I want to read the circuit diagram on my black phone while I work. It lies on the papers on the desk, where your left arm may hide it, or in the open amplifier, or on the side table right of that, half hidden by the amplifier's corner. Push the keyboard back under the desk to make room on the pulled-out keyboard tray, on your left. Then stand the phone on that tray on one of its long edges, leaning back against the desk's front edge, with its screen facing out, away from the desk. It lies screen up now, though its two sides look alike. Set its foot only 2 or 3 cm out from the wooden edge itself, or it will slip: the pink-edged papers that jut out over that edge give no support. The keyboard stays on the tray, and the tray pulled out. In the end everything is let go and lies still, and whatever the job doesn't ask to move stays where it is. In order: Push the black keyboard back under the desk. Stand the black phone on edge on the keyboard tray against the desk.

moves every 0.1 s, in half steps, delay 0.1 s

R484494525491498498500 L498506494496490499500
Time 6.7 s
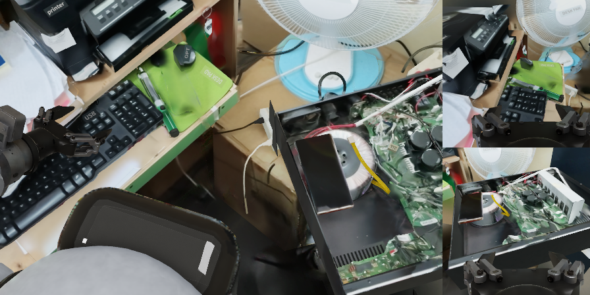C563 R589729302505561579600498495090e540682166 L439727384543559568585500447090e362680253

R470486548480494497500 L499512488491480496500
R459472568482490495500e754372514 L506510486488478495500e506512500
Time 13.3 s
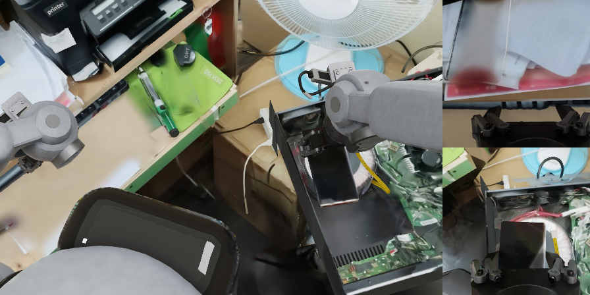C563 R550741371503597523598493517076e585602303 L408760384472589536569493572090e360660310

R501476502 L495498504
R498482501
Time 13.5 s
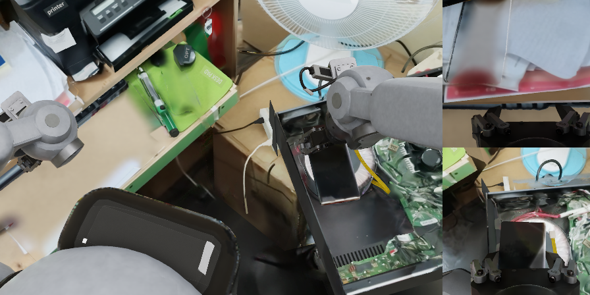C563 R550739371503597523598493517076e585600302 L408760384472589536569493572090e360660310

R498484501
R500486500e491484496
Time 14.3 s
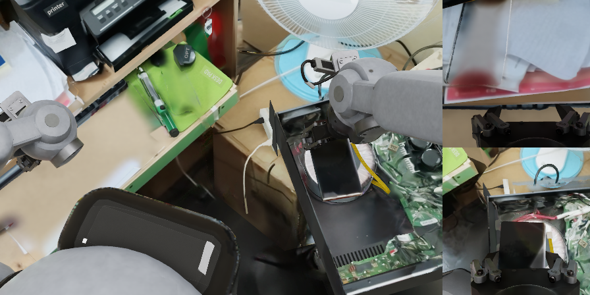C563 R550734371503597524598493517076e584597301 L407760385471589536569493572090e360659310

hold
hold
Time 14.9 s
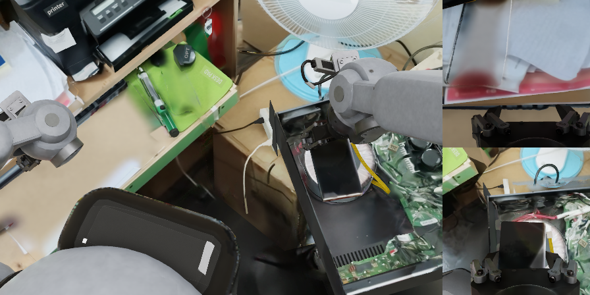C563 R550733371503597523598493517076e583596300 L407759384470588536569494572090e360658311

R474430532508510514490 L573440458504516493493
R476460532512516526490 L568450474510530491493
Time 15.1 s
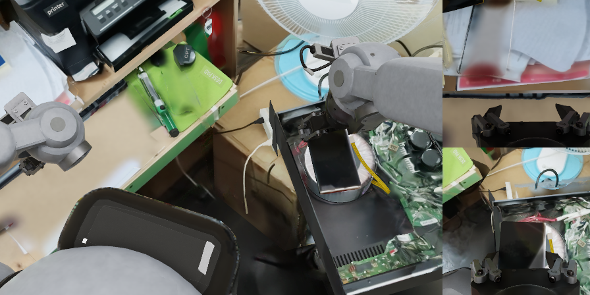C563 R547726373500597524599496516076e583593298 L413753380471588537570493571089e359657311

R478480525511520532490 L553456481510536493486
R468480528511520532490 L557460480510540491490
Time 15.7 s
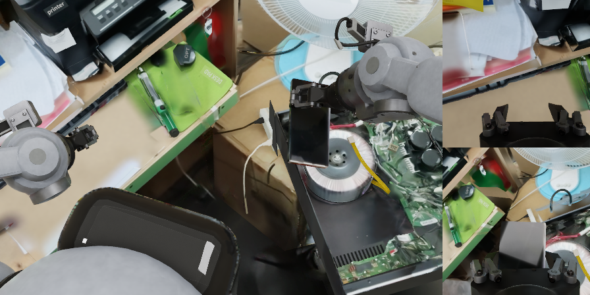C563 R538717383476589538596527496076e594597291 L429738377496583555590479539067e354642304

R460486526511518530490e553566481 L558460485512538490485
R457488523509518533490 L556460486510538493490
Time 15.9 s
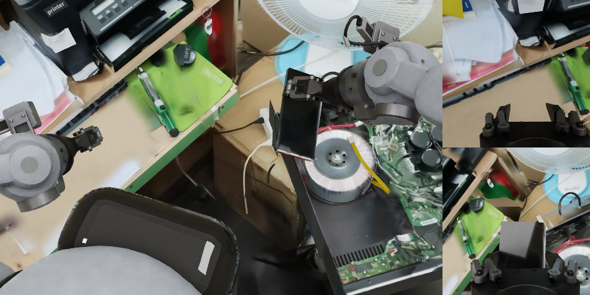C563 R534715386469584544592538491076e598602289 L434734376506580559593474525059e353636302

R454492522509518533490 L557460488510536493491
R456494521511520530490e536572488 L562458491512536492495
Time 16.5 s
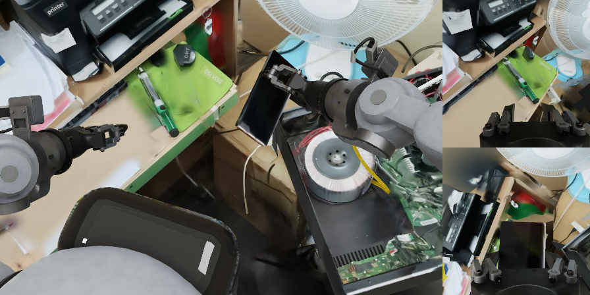C563 R521713392455566560572566480076e608622286 L451721376534571562593467486046e352625296

R463500511510516526490e519586488 L556464500508530493500
R471510502504512520490 L538472502507520494500
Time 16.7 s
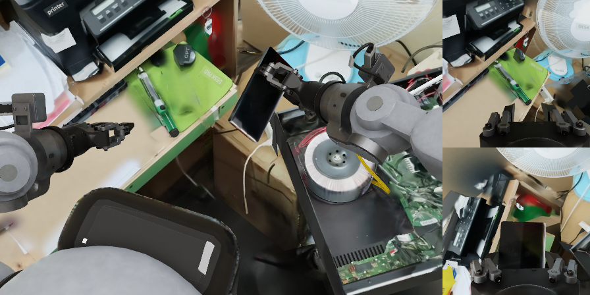C563 R519713394454561564566572479076e609627286 L456718375541569560591466477046e352624296

R465506502506510519490 L537470504509520495493
R460498512512516526490e503576497 L554464501510530493493
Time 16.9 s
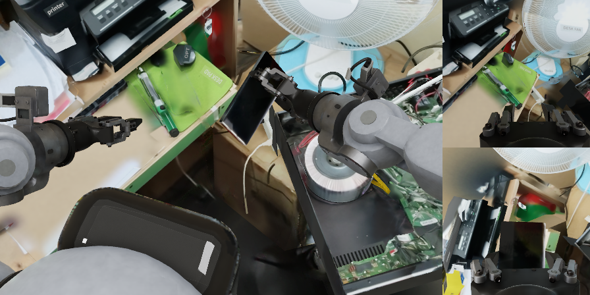C563 R516714394453557567560577478076e610634285 L460715376547566559588465469045e352624296

R464512498506510519490e503572495 L540472503507522494495
R468510497504508520490 L535474505505518496495
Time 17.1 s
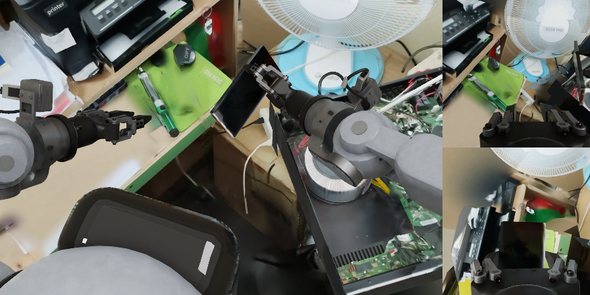C563 R512714395452551572553582478076e610640285 L464712376554563556584465459040e352624296

R472498510508512521490 L544470502507524496500
R468508505506512519490 L545468504508522493500
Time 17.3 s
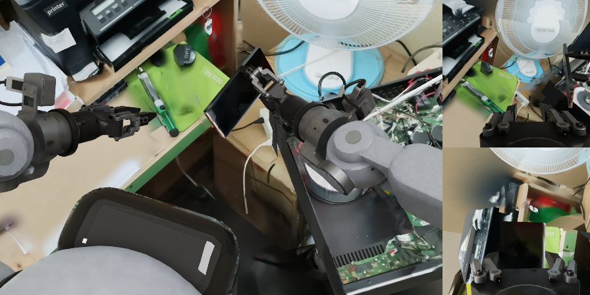C563 R510714396451545575546586478076e610645285 L468709377558561554581465452038e352625296

R477506498503506512490 L523484502503512497500
R481500499503504510490 L520488498501510498500
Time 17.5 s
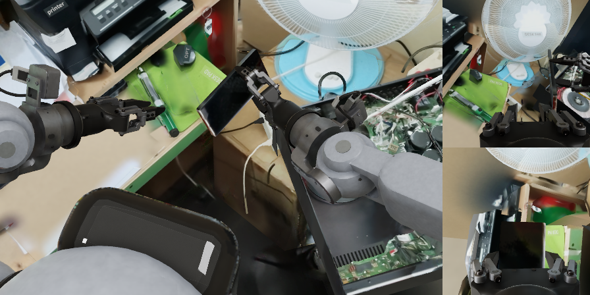C563 R507715396452542577540589477076e609649285 L471706377563559551577465446036e352627297

R482500503505506509490 L525484499503512497500
R480504502503504510490 L523484500503512497500
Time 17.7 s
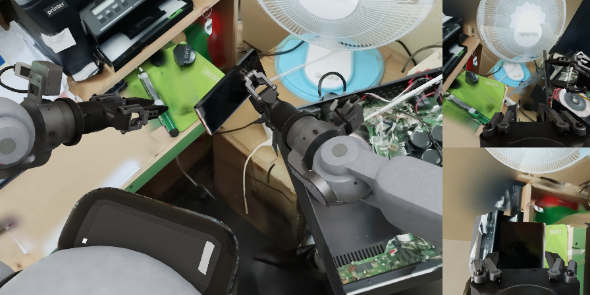C563 R506715396452539579537590478076e609650286 L473705377565558550575465443036e352628297

R484504501502504508490 L518488499503510497500
R489500505502504508490 L516490499503508497500
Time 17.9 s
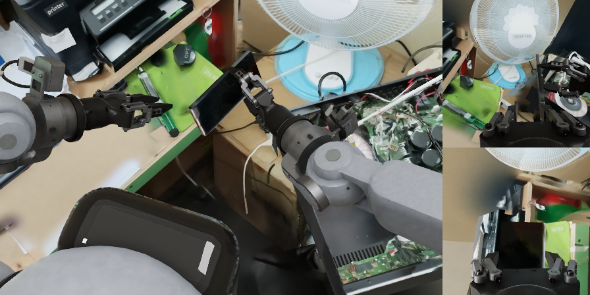C563 R505715396452537580534591478076e608653286 L475704378567557548572466440036e352629298

R488498501502502506490 L515492496501506498500
R490500501502502506490 L513492496499506498500
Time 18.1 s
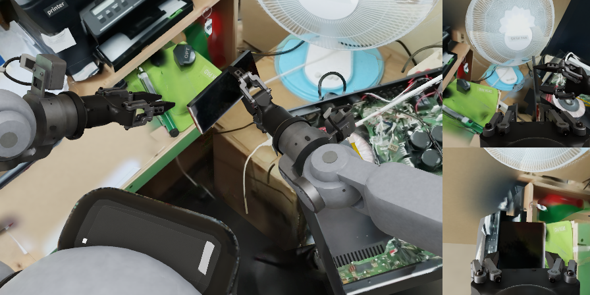C563 R504715396452535581532592478076e608654287 L476703378568555547570466438036e352629298

R490498503504504505490 L513492496499506498500
R488502501502504506490 L512492499501506498500
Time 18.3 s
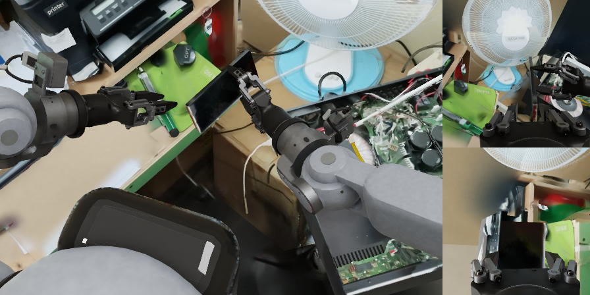C563 R503715397453534581530593479076e607655287 L477702378570555546569466436036e352630298

R490500501 L512494497501506498500
R494498502 L507498496
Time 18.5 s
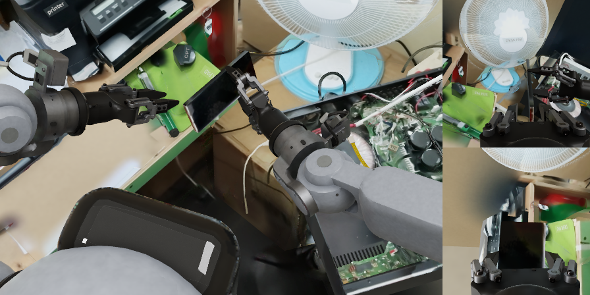C563 R502716396453533582528593478076e607656287 L478701378571554545568466435036e352630298

R497498503 L505500496
L505500494
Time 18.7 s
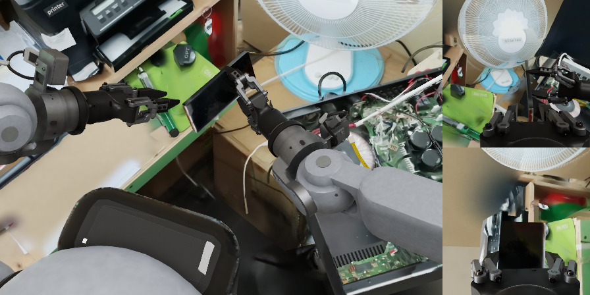C563 R502716397453533582528594478076e607657287 L478701378571554545567466434036e352631299

L505500494
L505500494
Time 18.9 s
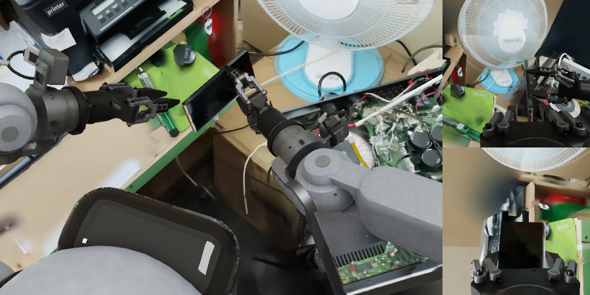C563 R502715397453533582528594479076e607657287 L478701378571554545567466434036e352631299

L505500494
L503500497
hold
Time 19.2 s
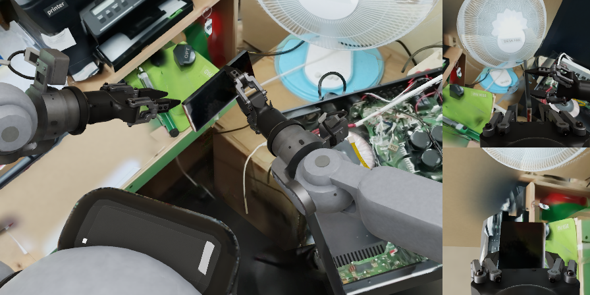C563 R502715397453533582528594479076e606657287 L479701378571554545567466434036e352631299

hold
hold
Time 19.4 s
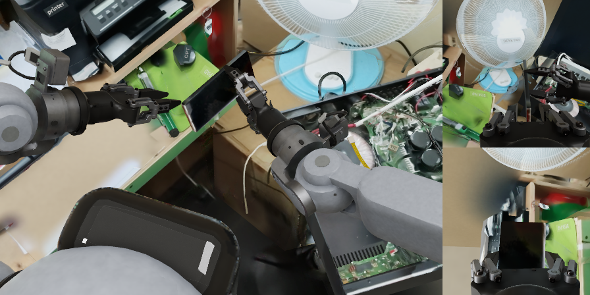C563 R502715397453533582528594479076e606657287 L479701378571554545567466434036e352632299

L519514509
L535528519
L528520517500498500500
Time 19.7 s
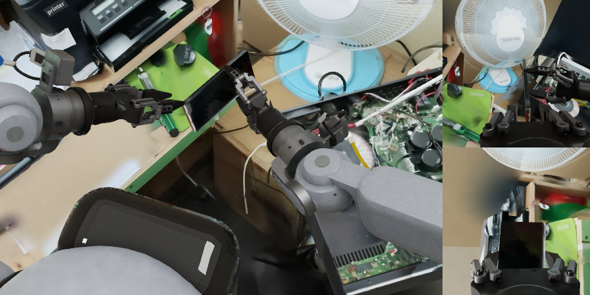C563 R502715397453533582528594479076e606657287 L482703379572554544567466434036e353635301

L520518517
L523518516
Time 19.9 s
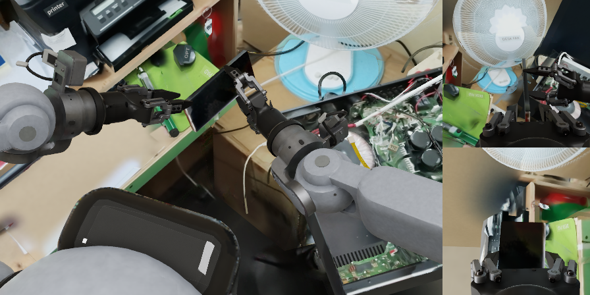C563 R502715397453533582528594479076e606657287 L484705380571554544567466434036e354641304

L523518516
L516514512500498500500
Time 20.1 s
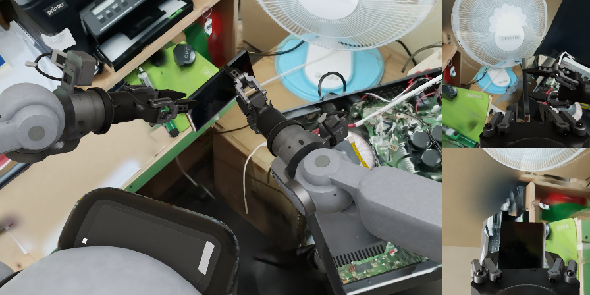C563 R502715397453533582528594479076e606657287 L487707381571554544567465434036e355645306

L512512511500498500491
L511510509500498500491
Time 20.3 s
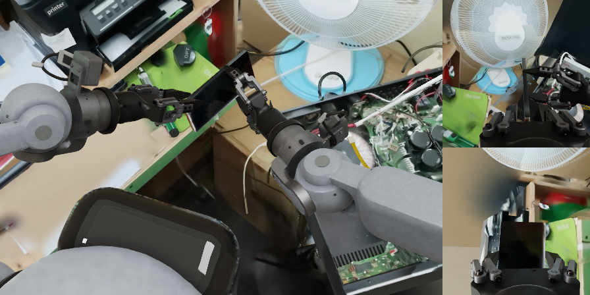C563 R502715397453533582528594479076e606657287 L489708382571554545567465435035e356648308

L509510510500498500493
L509508510
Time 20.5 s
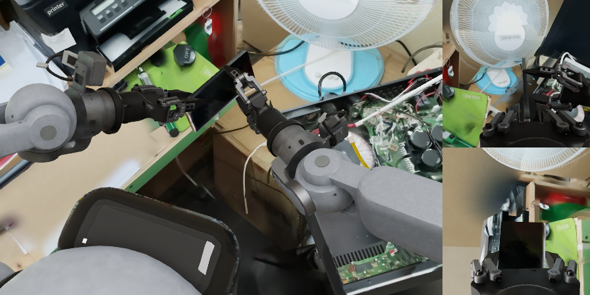C563 R502715397453533582528594479076e606657287 L490709383571554545568465435028e357650309

L507510510
L507508510
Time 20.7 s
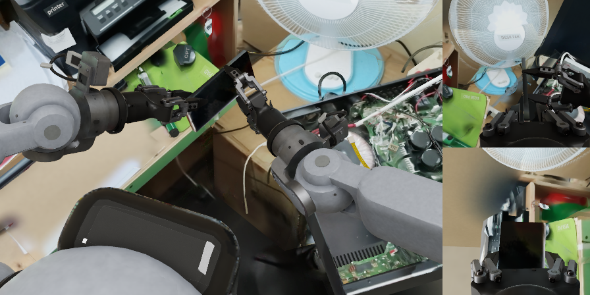C563 R502715397453533582528594479076e606657287 L491710384571554545568465435027e358652310

L506508507
L502504506501498502473
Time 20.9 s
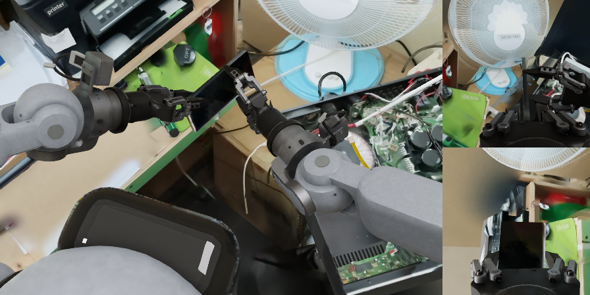C563 R502715397453533582528594479076e606657287 L492711384571554545568465435027e358653311

L499502502501498502473
L499500502502500499484
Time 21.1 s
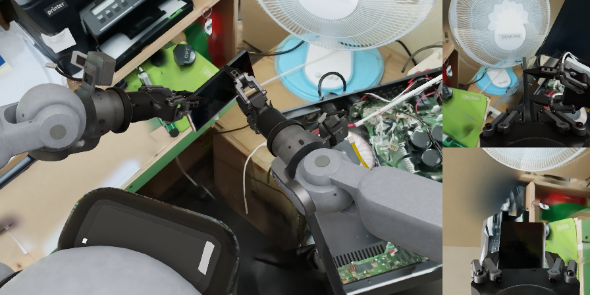C563 R502715397453533582528594479076e606657287 L492711385570554546568465436013e359654311

L502498499499500498493
L501498498499500498493
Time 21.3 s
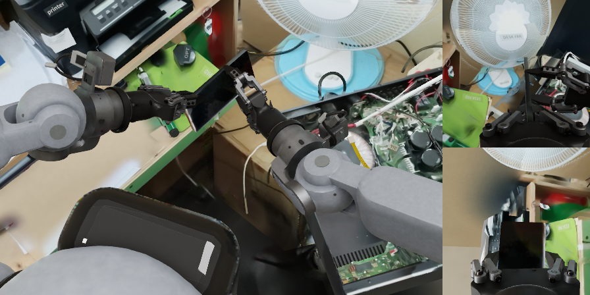C563 R502715397453532582528594479076e606657287 L492711385570554546569466436009e359654311

L501498498500500500493
hold
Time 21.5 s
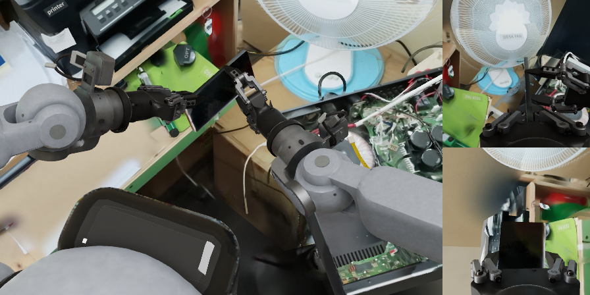C563 R502715397453533582528594479076e606657287 L492711385570554546569466436009e359654311

hold
hold
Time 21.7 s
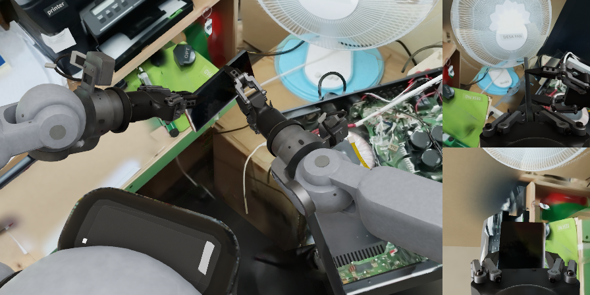C563 R502715397453532582528594479076e606657287 L492711385570554546569466436009e359654311

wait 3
R502500499500500500514
L502498499
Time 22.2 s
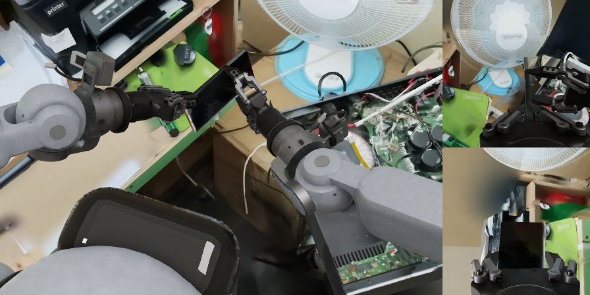C563 R502715397453532582528594479077e606657287 L492711385570554546569466436009e359654311

R502502499500500500510
L498500507
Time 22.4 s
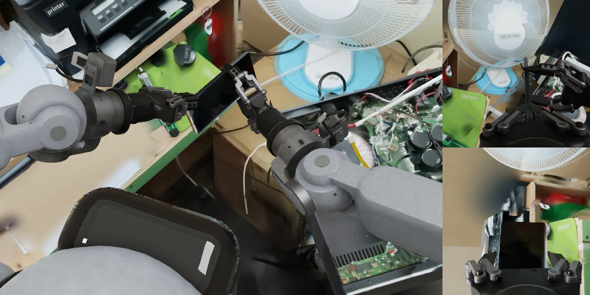C563 R502715397453532582528594479087e606657287 L492711384571554545568465435009e359654311

R514486477 L498500507
R527470455 L497500505
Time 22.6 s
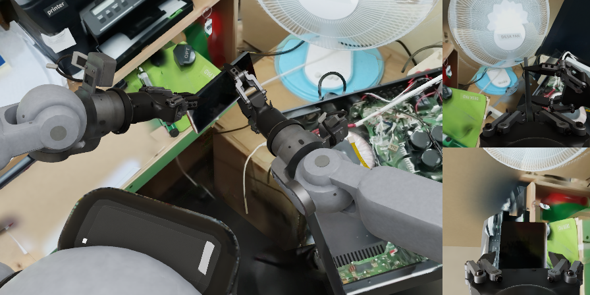C563 R502715396453532582527594479088e607656286 L492711384571554545568465435009e359654311

R528464446 L499500504
R524464445 L471510500
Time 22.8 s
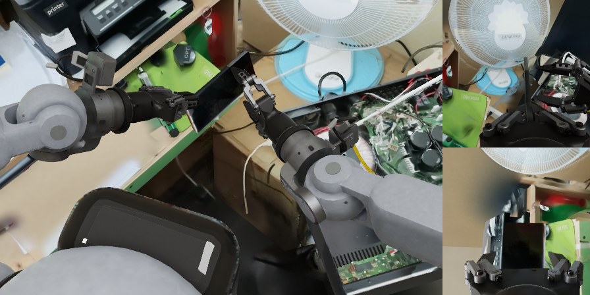C563 R506712392453532582527594479088e610654282 L492711384570554546568466436009e358654311

R525464443 L443518498502500501493
R527462442 L424530497
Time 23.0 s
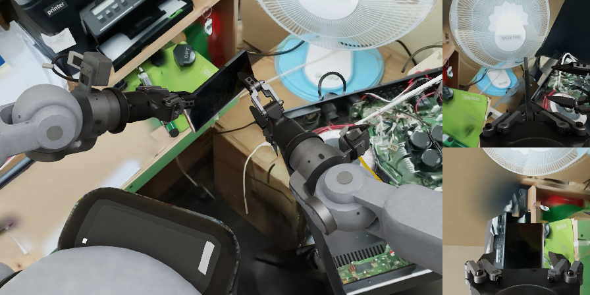C563 R509708387453532582527594479088e614652276 L489711385571554546568466435009e357651309

R514476461 L453522495
R502490485e504482493 L451522495501500504493
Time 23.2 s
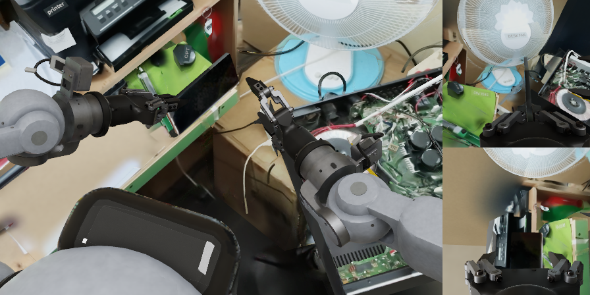C563 R511705382454532583527594479088e616649271 L482713384570554546568467435009e355645306

R496500495e500486506 L442522494
L424532495501498504493
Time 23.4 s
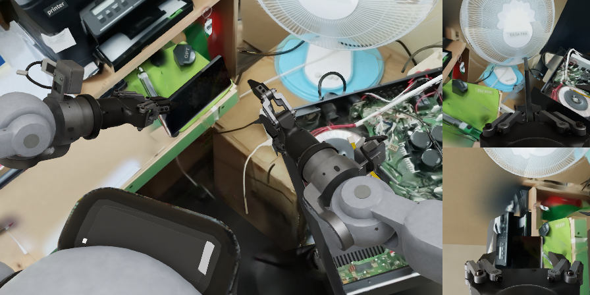C563 R512704381453532582527594479088e617648270 L478715384570554546568467434009e354641304

R497500497 L449524496
R496500499 L450522494501500504493
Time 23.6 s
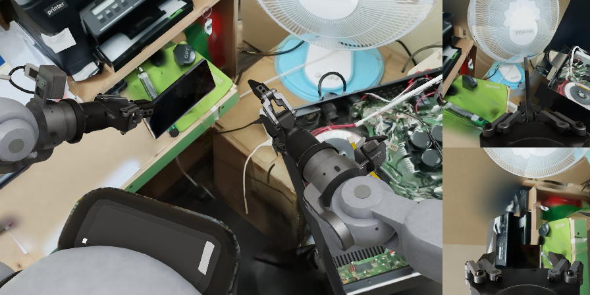C563 R512704380453532582528594479088e617647270 L471717384569554547569469435009e353635301

L440522494
L422530496502500506493
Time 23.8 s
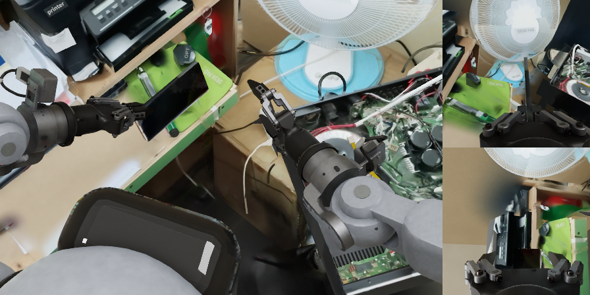C563 R512704380453532582528594479088e617647270 L467718383570554547568469434009e352632300

L447524497
L451522495
